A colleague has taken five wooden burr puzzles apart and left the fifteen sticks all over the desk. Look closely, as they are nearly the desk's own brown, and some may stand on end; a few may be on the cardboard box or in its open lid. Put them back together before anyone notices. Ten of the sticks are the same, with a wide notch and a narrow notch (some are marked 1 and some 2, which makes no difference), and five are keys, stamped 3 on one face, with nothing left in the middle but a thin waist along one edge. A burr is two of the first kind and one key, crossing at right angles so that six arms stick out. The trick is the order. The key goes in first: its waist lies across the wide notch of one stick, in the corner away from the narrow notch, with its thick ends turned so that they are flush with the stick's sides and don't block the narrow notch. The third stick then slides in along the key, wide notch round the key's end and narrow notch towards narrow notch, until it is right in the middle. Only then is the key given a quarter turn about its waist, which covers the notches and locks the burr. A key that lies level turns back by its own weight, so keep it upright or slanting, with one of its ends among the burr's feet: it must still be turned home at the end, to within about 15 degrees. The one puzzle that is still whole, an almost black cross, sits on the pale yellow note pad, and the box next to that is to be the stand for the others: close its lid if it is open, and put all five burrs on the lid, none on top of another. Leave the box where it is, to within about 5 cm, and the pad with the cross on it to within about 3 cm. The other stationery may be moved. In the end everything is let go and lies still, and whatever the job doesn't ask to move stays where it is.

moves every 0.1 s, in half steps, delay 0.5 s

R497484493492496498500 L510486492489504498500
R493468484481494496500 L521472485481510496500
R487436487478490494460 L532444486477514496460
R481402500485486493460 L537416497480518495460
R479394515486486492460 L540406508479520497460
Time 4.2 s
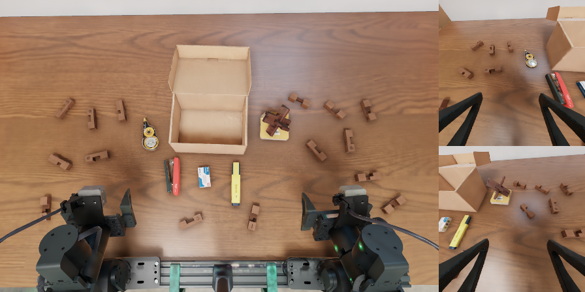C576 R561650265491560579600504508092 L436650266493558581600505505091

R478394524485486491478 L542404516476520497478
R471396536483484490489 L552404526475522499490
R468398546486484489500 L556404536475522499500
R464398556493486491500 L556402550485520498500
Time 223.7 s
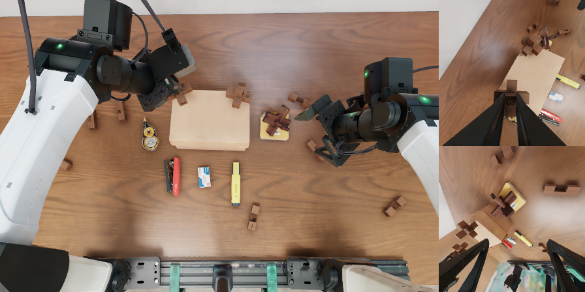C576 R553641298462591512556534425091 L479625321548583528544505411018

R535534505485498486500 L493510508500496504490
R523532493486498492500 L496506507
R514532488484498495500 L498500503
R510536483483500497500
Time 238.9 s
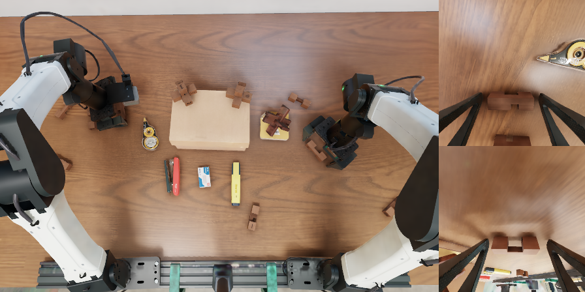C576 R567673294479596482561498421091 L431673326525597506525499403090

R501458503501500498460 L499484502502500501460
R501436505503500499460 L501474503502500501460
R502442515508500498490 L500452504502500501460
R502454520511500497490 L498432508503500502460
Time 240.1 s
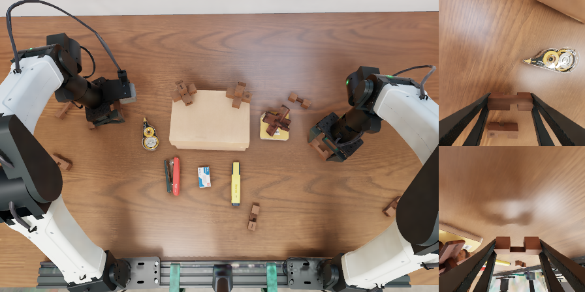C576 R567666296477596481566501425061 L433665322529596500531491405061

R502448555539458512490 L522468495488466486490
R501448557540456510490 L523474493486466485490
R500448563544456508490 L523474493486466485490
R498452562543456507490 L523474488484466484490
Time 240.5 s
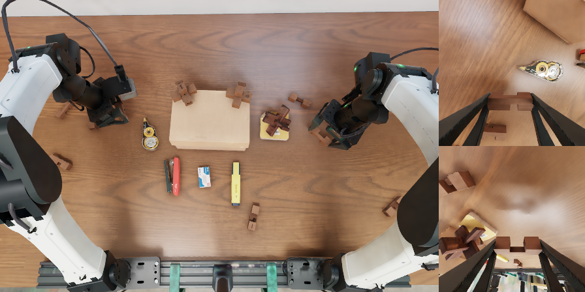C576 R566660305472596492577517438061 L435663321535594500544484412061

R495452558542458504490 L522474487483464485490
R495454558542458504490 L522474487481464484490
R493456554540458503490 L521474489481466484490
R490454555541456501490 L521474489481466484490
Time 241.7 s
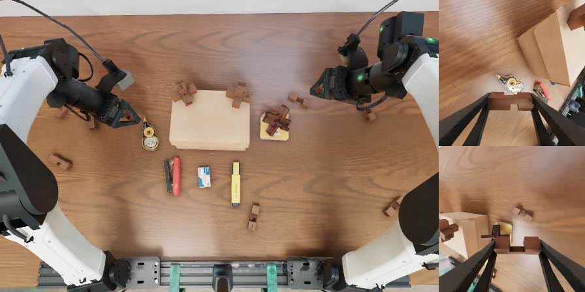C576 R564645328462589524592538507061 L445655314555584496572450452061

R461454530529468494490 L512478496483476490490
R466458526526474495490 L508482498489482491490
R470466522523478497490 L507482497491484492490
R474468517520482498490 L504484498492488493490
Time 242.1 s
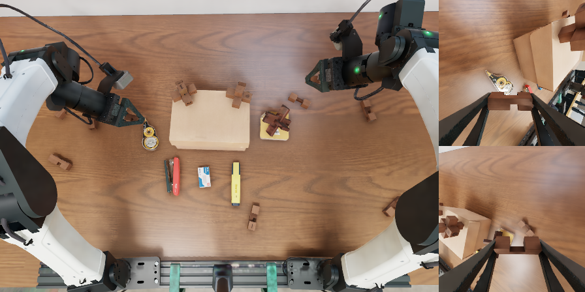C576 R558640335459585532590531531061 L448653312561579495575441471061

R476468516517484499490 L503484499493490496490
R477466514517486499490 L503486499495490497490
R477464514517486499490 L502486501495490497490
R477464514517486499490 L501486498496492495490
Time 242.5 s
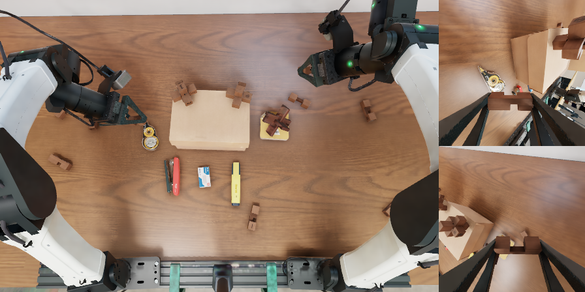C576 R554636338457583536586524546061 L450651310565576494574435483061

R478464513514488499490 L502486501498494496490
R484466511514490499490 L500488500
R488470509512492500490 L497488501
R490472508509494501490 L497490501
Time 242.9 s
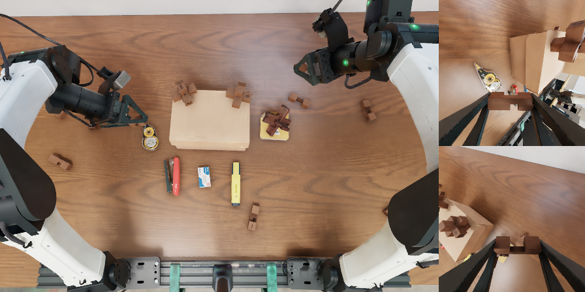C576 R551636339456582538583521551061 L451651310566574494574433490061

R491474507509494501490 L496490502
R491474507509494501490 L496490502
R491476507509494501490 L496490502
R492478505506496501490 L495492504
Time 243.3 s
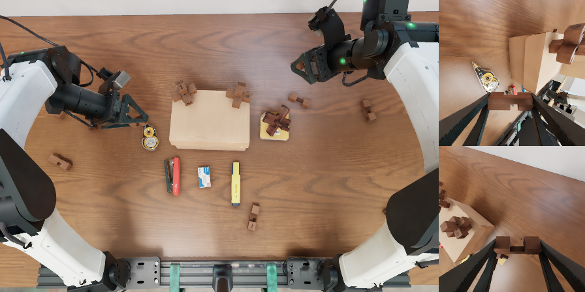C576 R550634340456581539582519554061 L452650310568574494573432493061

R493482503 L497496505
R497488501 L498498503
R498492499 L500498504
R499496497 L500498504
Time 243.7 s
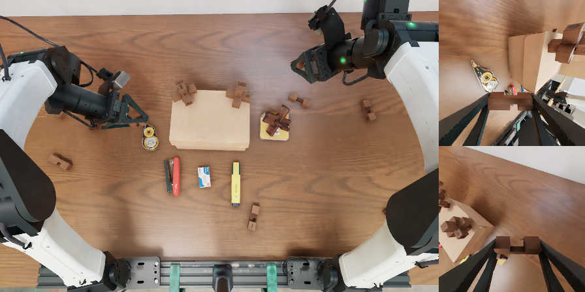C576 R550633341455580539581518556061 L452650309568573494573432493061

R501496498 L500498504
R499496497
R499496497 L500498504
R501496498
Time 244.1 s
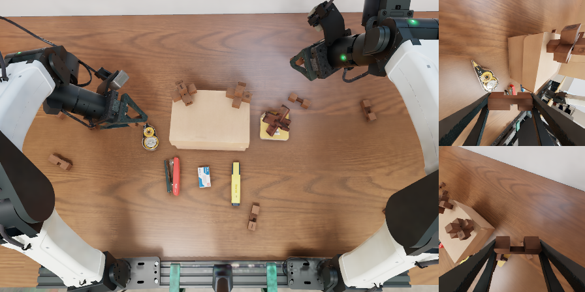C576 R549632342454579540580517557061 L451649309568573495573432493061

R501496498
R501496498
R501496498
R501496498
hold
R477482507514490497490 L505496496492490498490
R453466516525480494490 L511490490484482492490
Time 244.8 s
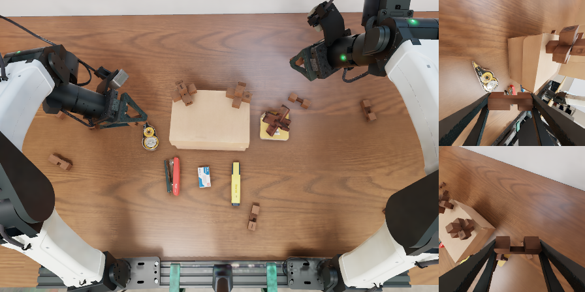C576 R549632341454579540580517557061 L451649310568573495573432493061

R430456519533470492490 L515486486476476490490
R424454517536468491490 L518486483472474488490
R447464515527476493490 L515492483476480490490
R448462513527478493490 L515494479476480490490
R442460514529478494490 L516494477474480489490
R444462511526480495490 L516496477476482490490
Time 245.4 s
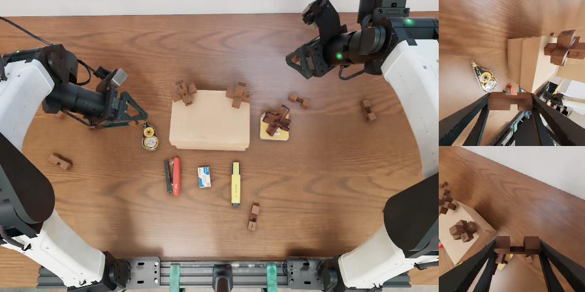C576 R542628343452577543576511565061 L452647310570572496572430500061

R439460505529478494490 L515496479474482489490
R437456504531478495490 L516496477471480490490
R442462503528480496490 L515496479473482491490
R437466497528480496490 L516494477473482491490
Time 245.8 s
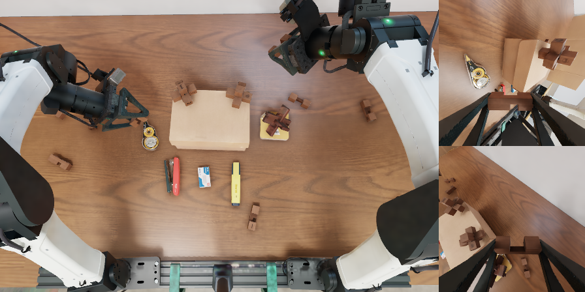C576 R532623345448572547566499575061 L454645309573568497568428513061

R433468495528480496490 L516494477471482490490
R438474491526482495490 L516494477471482490490
R437480485525482497490 L516496477471482490490
R438486483526482495490 L516494477471482490490
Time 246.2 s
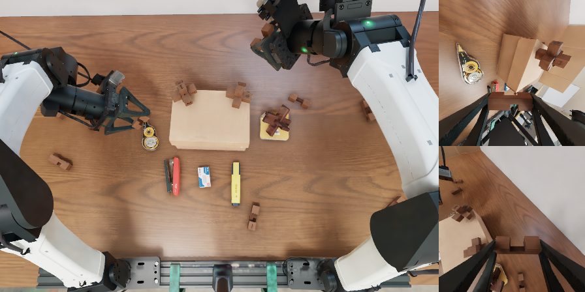C576 R521616345443565550556487582061 L456643308576564497563427527061

R444500480520484494490 L515494479473484491490
R442506477522482495490 L517494480471482490490
R438504475525480497490 L518494478469482489490
R451508477521484496490 L516496477471484490490
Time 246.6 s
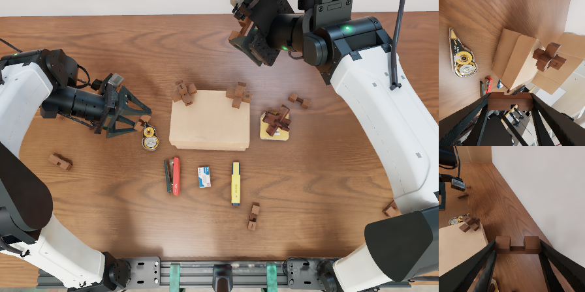C576 R508608344436556553546472584061 L457641307579561497557428539061

R447508468524482496490 L518494478468482488490
R443508463529478499490 L521492477465480488490
R459516471521484496490 L517494480471486490490
R463524468521482496490 L517492480468484490490
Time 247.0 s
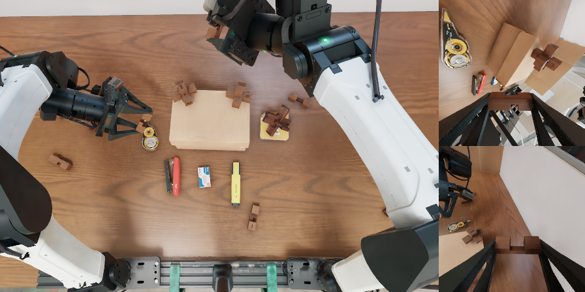C576 R497603341430546554536459583061 L459639306582557497550430551061

R464526467527480498490 L520492479467484489490
R465532458534476497490 L521490477462482486490
R467540450535472496490 L522488476460480485490
R479548450536474494490 L523490477458480484490
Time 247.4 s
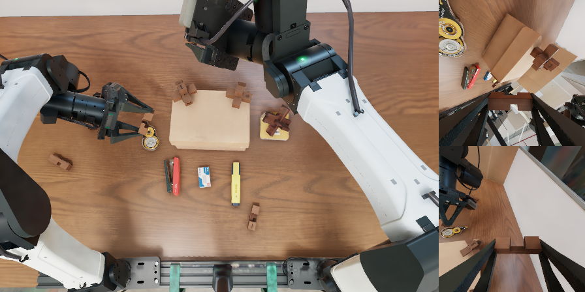C576 R486600336423537552527446579061 L460637305585553498542435564061

R489554449538474495490 L523488477457480486490
R500562446539476493490 L522488478457480486490
R508568444539478493490 L522486478455480485490
R516572442540478491490 L525486478455482485490
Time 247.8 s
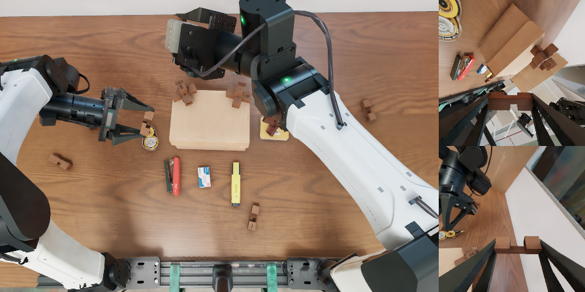C576 R480599331416525549520431570061 L462635304588548498532443575061

R524576440540480491490 L525488478454482484490
R534578436541482490490 L527488479454484484490
R540580433541484490490 L525488478454484484490
R546576435541488490490 L525488478455486485490
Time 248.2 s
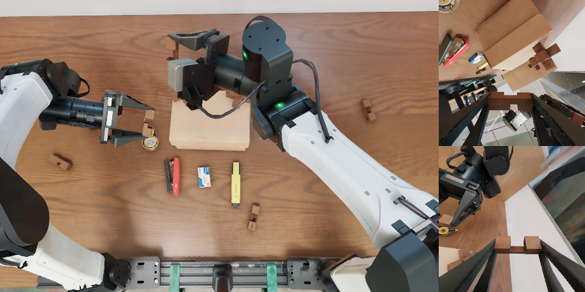C576 R479604324410513542513416552061 L464632302591542500520455587061

R550576437540490491490 L525488478455486485490
R540560454527494490490 L521494480465490488490
R533562457520498491490 L523496481467492489490
R527558458520500491490 L523498481468492490490
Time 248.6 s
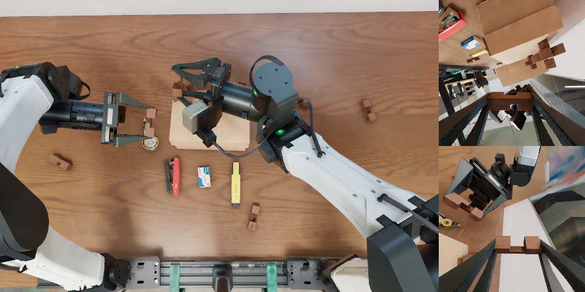C576 R481611313406504533506405530061 L466629301594535502510470595061

R525558462515502490490 L521500480470494491490
R508548472509502493490 L519500481475496494490
R492536479505502496490 L519504481480498495490
R486534485500502496490 L519506481483500497490
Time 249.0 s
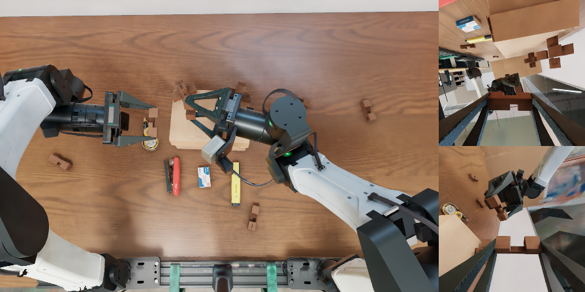C576 R486618304404500528503401511061 L468626300595530503502484599061

R485542486496502495490 L516508481486502496490
R490542494494504494490 L515508483488502497490
R490546497492506493490 L513510482488502497490
R491548499492506493490 L513510482488502497490
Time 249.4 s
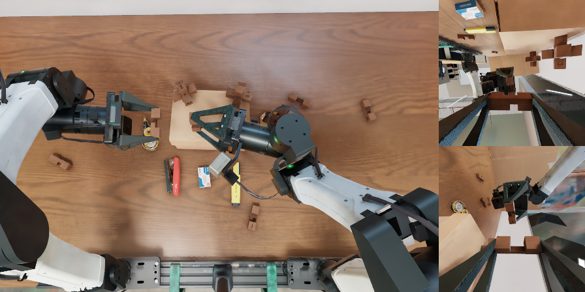C576 R487621299404498526502400501061 L470625299596528503499493600061

R490550501492506493490 L514510480488502497490
R491550504492508493490 L514508480488502497490
R494544506491508495490 L513508482489502498490
R499540509493508496490 L512508484489500498490
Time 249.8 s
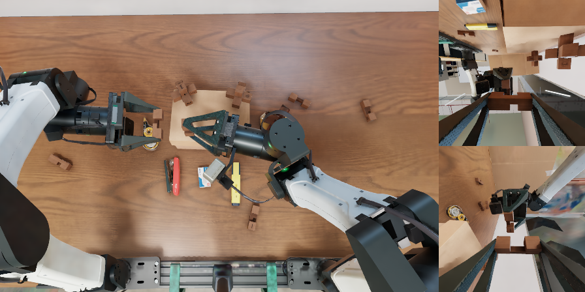C576 R484620296403498523502400498061 L471624298596527502499495600061

R505538510493508496490 L510510483489500498490
R505538510491508495490 L509510485489502498490
R505536510491508495490 L508512486492502498490
R505536510491508495490 L508510491494502499490
